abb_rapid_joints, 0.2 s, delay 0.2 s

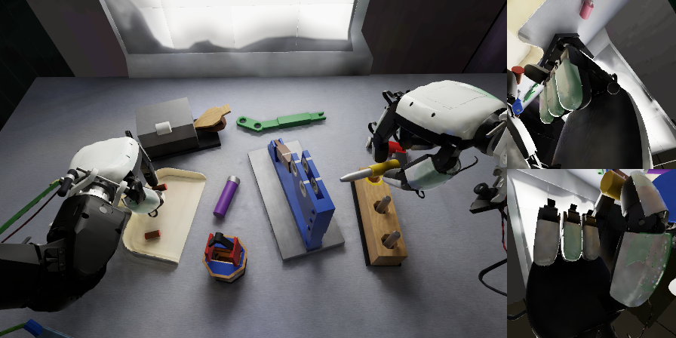R joints -38 -43 45 39 30 -85, 414 -147 135, -9 79 -60, -97 -21 -13, 14, tips 47 91 67, 47 52 70, 23 73 8, 36 71 -7, 49 71 -22. L joints 54 -63 53 -67 -66 88, 449 217 41, 35 -56 -75, 92 34 18, 10, tips 29 -91 73, 28 -53 75, 18 -73 13, 35 -70 1, 50 -70 -13. Camera 166 30 500, 57 2 -82, -2 -100 -4
T_ROB_R: MoveAbsJ [-37.7,-43.5,44.7,38.8,29.6,-84.9], vmax, fine, tool0;
T_ROB_R: g_MoveTo 14.3;
T_ROB_R: Set_thumb [47.4,91.2,67.2];
T_ROB_R: Set_index [47.2,51.5,70.3];
T_ROB_R: Set_middle [23.2,72.7,8.4];
T_ROB_R: Set_ring [36.3,71.4,-7.3];
T_ROB_R: Set_little [49.0,71.2,-21.7];
T_ROB_L: MoveAbsJ [53.9,-62.6,53.0,-66.9,-66.5,88.3], vmax, fine, tool0;
T_ROB_L: g_MoveTo 10.3;
T_ROB_L: Set_thumb [28.8,-91.3,73.3];
T_ROB_L: Set_index [27.8,-52.6,75.4];
T_ROB_L: Set_middle [17.8,-73.2,12.6];
T_ROB_L: Set_ring [34.7,-70.1,1.2];
T_ROB_L: Set_little [50.4,-70.4,-13.2];

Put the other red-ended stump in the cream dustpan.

T_ROB_R: g_MoveTo 0.0;
T_ROB_R: Set_thumb [47.5,91.7,67.3];
T_ROB_R: Set_index [47.2,51.3,70.4];
T_ROB_L: MoveAbsJ [55.8,-64.1,54.6,-65.2,-67.5,87.1], vmax, fine, tool0;
T_ROB_L: g_MoveTo 0.0;
T_ROB_L: Set_thumb [28.8,-91.4,73.3];
